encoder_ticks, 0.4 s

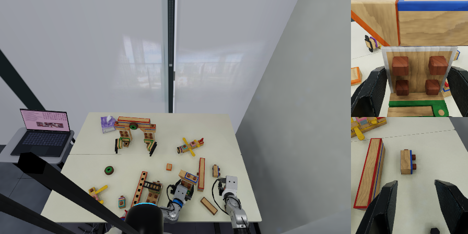R joints 33 -77 -44 -16 92 37 -10, 270 -348 151, 82 -12 -56, -15 -99 -1, 41. L joints -56 -1 -69 -5 -53 22 69, 281 -158 127, 87 -45 -18, -46 -89 -1, 63. Camera -62 -68 1000, 68 -4 -73, -3 -100 2
2423,1173,1549,1864,3097,2468,1933,41,1416,2036,1266,1997,1442,2294,2835,63

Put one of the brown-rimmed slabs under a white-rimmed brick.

2422,1173,1549,1864,3097,2468,1933,41,1427,2035,1252,2008,1456,2276,2828,22
